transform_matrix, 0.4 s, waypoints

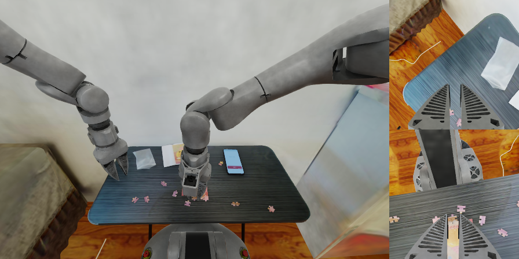R 212 15 36, 1 1 -100, 16 99 1, 24. L 286 305 59, 0 0 -100, 77 -64 0, 24. Base. Camera -112 23 576, 81 -2 -59, -1 -100 1
right matrix: -0.987 0.161 0.009 0.212 0.162 0.987 0.007 0.015 -0.008 0.009 -1.000 0.036; gripper: 0.024
left matrix: 0.640 0.768 0.005 0.286 0.768 -0.640 0.004 0.305 0.006 0.001 -1.000 0.059; gripper: 0.024
base: 0.000 0.000 0.000

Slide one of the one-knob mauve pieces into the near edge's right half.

right matrix: -0.973 0.231 0.001 0.199 0.231 0.973 0.004 0.039 0.000 0.004 -1.000 0.023
left matrix: 0.640 0.769 0.004 0.286 0.769 -0.640 0.004 0.305 0.006 0.001 -1.000 0.059
